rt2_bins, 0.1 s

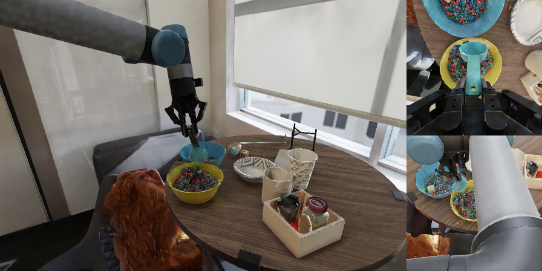R 601 -167 204, -12 -23 -96, 40 -90 17, 20. Camera 85 -599 462, 74 55 -38, 58 -81 -4

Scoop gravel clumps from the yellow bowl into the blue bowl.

0 124 126 126 131 123 125 254
